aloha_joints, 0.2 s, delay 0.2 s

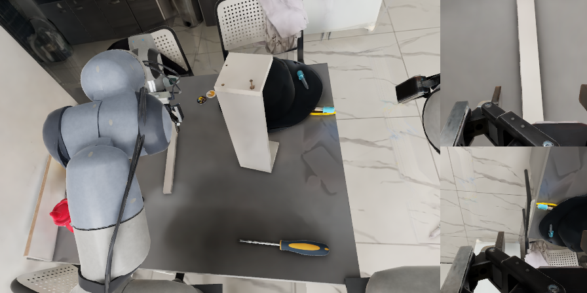R joints -2 -62 -9 -159 -5 125 -6, 346 -323 385, 45 0 -90, 1 100 0, 88. L joints -3 46 13 -81 -3 98 12, 580 351 62, -49 4 -87, 5 100 2, 88. Camera -12 -15 868, 52 17 -83, -2 -98 -21
[-0.050, 0.801, 0.225, -1.411, -0.056, 1.702, 0.210, 1.00, -0.035, -1.079, -0.156, -2.775, -0.089, 2.174, -0.100, 1.00]

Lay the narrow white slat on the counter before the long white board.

[-0.039, 0.820, 0.219, -1.377, -0.079, 1.677, 0.201, 1.00, -0.035, -1.079, -0.156, -2.775, -0.089, 2.174, -0.100, 1.00]
